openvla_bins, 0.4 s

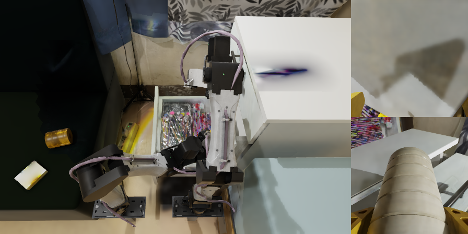R 146 -119 698, 21 -10 97, 9 -99 -12, 62. L 177 116 807, 87 -18 47, 42 76 -49, 94. Camera 1164, 2 -55 -84

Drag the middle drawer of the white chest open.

128 128 128 128 128 128 156 75 129 124 129 121 119 255
